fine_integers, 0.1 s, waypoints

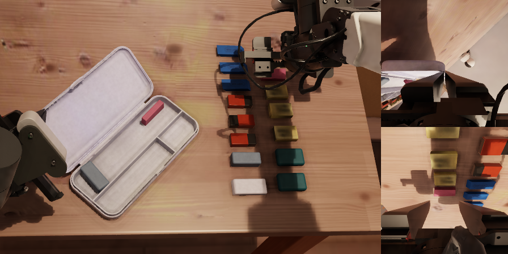R 431 -268 39, 43 0 -90, -2 100 -1, 54. L 311 98 74, 84 -28 -46, 53 57 63, 2. Camera -22 4 696, 45 -16 -88, -6 -99 15
43116,-26844,3925,-285,27005,-11,5386,31140,9798,7377,10819,17479,2875,214

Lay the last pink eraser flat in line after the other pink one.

42937,-26976,4509,-403,27039,0,5421,31152,9792,7387,10907,17426,2796,0
